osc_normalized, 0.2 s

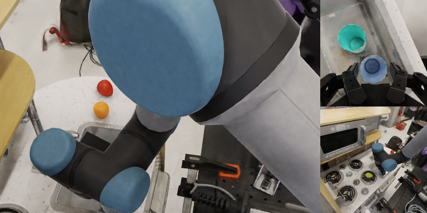R 537 -104 -5, -15 -28 -95, -94 34 5, 59. Camera 328 301 801, 14 -64 -75, -98 -22 0

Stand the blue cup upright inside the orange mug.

[0.000, 0.000, -0.014, 0.000, 0.001, 0.005, 0.56]
